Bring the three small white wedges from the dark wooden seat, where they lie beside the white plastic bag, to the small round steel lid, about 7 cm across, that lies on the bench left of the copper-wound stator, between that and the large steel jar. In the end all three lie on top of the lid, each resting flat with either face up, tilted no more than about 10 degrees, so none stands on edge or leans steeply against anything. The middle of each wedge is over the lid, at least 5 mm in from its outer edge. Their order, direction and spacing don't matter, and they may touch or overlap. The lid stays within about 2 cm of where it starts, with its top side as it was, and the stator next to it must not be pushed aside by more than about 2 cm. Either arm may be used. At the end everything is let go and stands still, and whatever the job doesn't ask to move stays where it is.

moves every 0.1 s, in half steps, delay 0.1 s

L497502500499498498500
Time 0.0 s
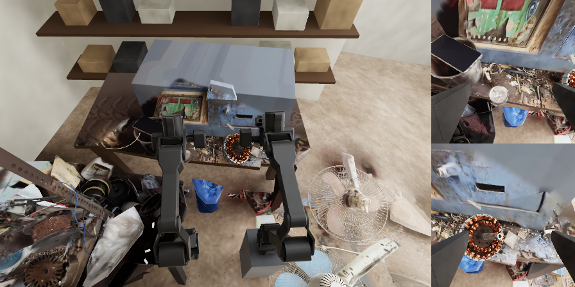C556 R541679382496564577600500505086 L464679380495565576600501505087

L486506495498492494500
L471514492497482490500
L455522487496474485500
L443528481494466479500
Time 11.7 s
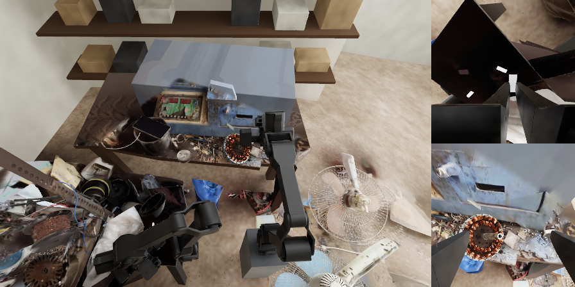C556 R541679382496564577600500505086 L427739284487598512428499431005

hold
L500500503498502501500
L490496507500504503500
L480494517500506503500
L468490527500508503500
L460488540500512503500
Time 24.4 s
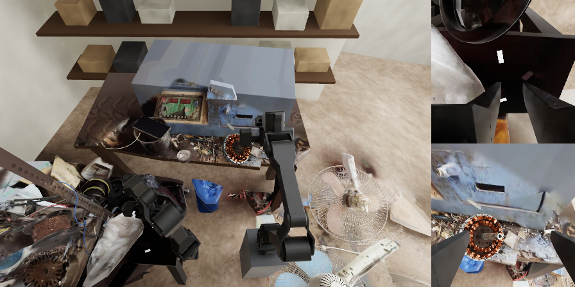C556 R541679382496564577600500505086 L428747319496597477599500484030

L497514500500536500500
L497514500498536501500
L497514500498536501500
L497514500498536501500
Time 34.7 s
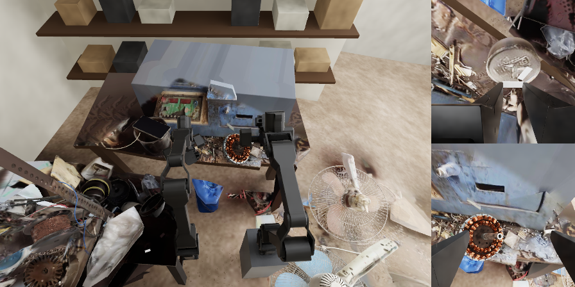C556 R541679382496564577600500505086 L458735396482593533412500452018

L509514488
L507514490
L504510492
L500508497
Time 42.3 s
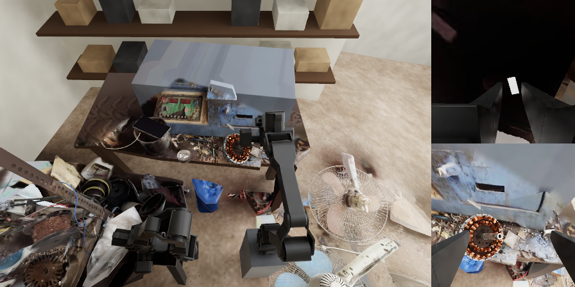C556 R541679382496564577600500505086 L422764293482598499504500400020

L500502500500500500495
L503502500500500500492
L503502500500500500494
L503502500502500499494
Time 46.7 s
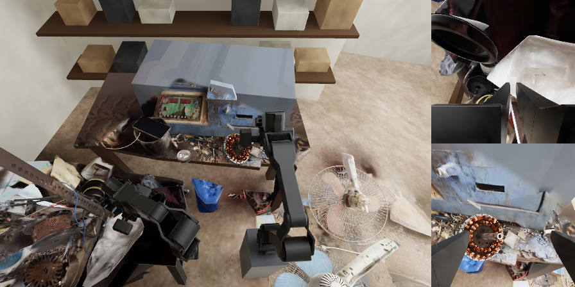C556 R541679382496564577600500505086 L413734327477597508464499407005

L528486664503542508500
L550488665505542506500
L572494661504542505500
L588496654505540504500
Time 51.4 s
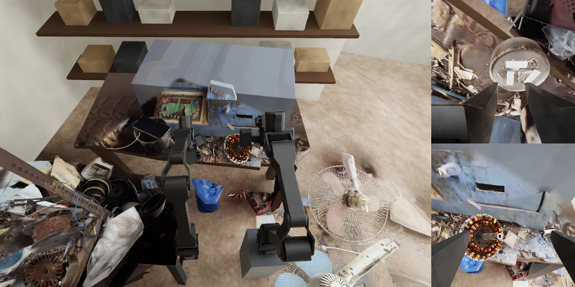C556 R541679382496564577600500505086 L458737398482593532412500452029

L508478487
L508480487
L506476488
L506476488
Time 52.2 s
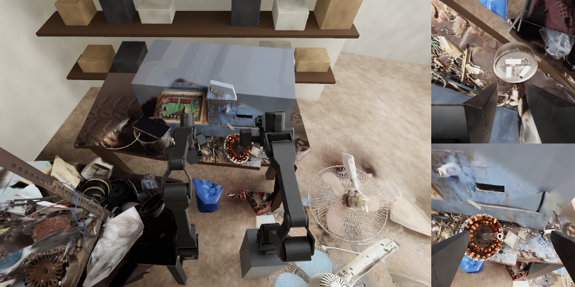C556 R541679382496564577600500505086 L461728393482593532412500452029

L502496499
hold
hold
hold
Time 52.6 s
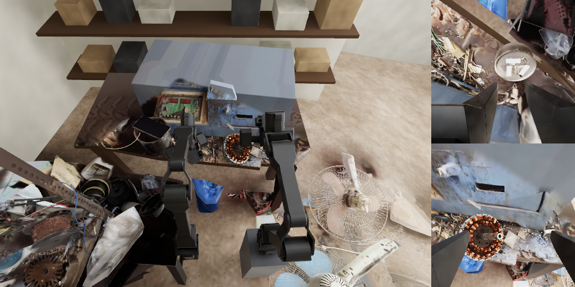C556 R541679382496564577600500505086 L462727393482593532412500452029

hold
hold
hold
hold
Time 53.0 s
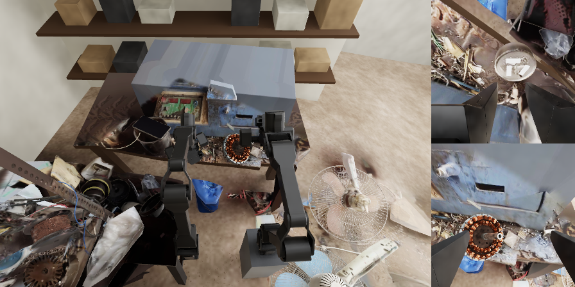C556 R541679382496564577600500505086 L462727393482593532412500452029

hold
hold
hold
hold
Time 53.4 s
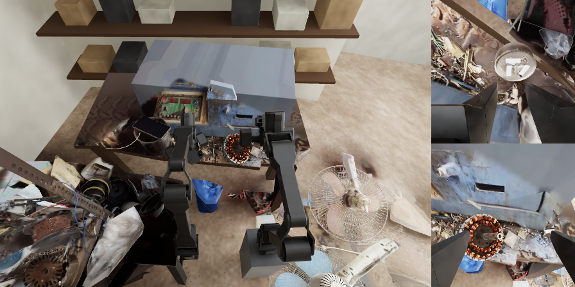C556 R541679382496564577600500505086 L462727393482593532412500452029

hold
hold
hold
hold
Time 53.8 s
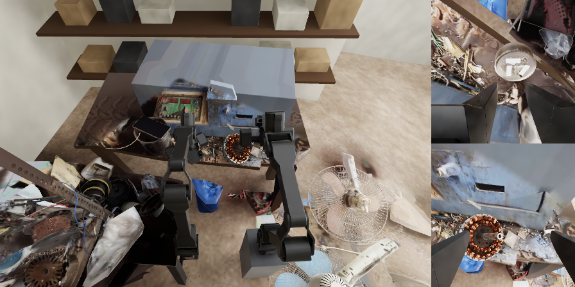C556 R541679382496564577600500505086 L462727393482593532412500452029

done
